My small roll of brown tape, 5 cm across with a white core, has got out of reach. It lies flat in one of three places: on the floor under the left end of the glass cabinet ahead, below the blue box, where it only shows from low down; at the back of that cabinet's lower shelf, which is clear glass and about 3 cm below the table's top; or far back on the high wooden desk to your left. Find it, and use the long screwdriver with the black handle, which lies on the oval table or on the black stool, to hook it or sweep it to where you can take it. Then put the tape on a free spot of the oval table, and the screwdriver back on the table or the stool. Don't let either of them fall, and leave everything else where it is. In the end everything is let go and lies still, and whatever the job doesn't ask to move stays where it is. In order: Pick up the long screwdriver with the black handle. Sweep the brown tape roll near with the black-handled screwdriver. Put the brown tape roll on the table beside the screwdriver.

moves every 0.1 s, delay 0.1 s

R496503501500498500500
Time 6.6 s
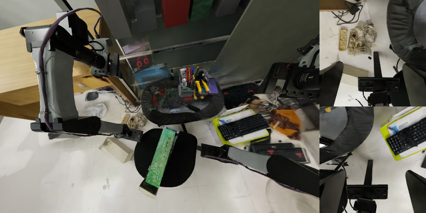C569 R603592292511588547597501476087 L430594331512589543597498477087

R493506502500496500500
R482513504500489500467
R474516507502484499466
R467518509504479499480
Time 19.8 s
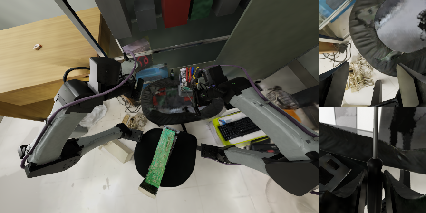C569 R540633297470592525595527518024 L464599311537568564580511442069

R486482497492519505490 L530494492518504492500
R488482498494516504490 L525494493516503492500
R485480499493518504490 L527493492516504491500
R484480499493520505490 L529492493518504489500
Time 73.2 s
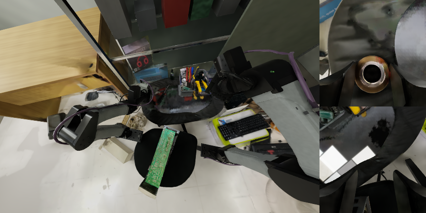C569 R560610302524586545583506445051 L463660335536558573589502454049

L513499505506504495490
L512500504505504496490
L512500502505504496490
L511500501504504497490
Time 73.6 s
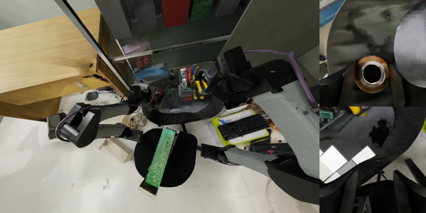C569 R560610302524586545583506445051 L464660337537556574589502454049

L510500500504504497490
L510500500503504497490
L510500500503504497526
L509500500502503498526
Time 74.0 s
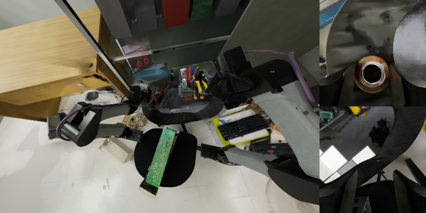C569 R560610302524586545583506445051 L465660337538554575589501454049

L506500499502502499523
L503500499
hold
hold
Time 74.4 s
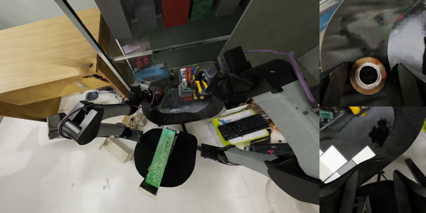C569 R560610302524586545583506445051 L466660337541552575587501452073

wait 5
L500496500
L500492500
L499477498
L497463496
L495445494
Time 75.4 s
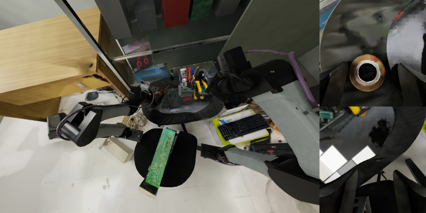C569 R560610302524586545583506445051 L466660335541554574587501451073

L495433494
L492435489
L489444483
L489461484497500501500
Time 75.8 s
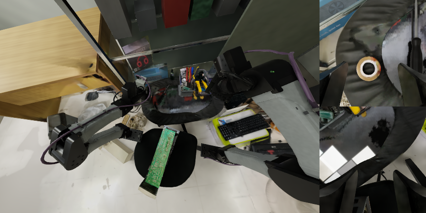C569 R560610302524586545583506445051 L465639333542550576587501451073

L491472487497500501500
L494482493
L496483497
L498480502503499499500
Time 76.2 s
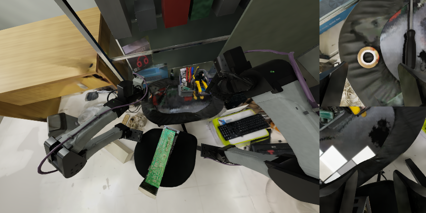C569 R560610302524586545583506445051 L463638328541556572587501450073

L499476505505499498500
L500474507506499497500
L500473508506499497500
L500477506506499497500
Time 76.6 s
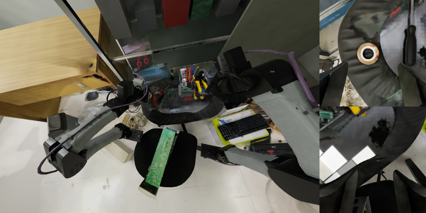C569 R560610302524586545583506445051 L463635329541555572587501450073

L500487503504499498500
L499497501
hold
L499501501
